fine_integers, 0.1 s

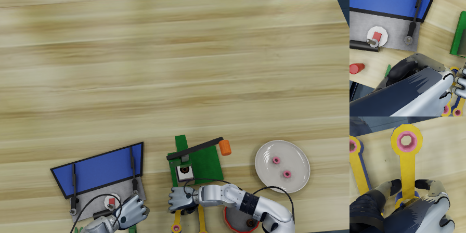R 190 49 54, -27 10 -96, 20 98 5, 16, tips 10 80 134, 12 108 133, -1 78 86, -15 79 84, -29 84 78. L 194 174 138, 30 6 -95, 37 -93 6, 27, tips -6 79 133, -8 120 132, 4 82 83, 18 84 81, 32 88 73. Camera 71 45 1030, 43 0 -90, -5 -100 -2
19043,4919,5381,-2840,-28472,-1065,1608,1033,8025,13355,1186,10849,13299,-61,7792,8572,-1504,7939,8399,-2937,8390,7775,19385,17429,13775,30398,6045,4845,2750,-559,7880,13277,-824,11967,13229,379,8171,8334,1795,8367,8082,3190,8810,7338

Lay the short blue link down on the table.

19931,5174,4089,-1435,-30567,-1001,0,1053,7965,13381,1185,10847,13298,-60,7792,8570,-1504,7939,8399,-2937,8390,7775,19128,17455,13534,30443,6100,4635,3189,-535,7963,13246,-802,11879,13213,379,8172,8333,1795,8367,8081,3190,8810,7338
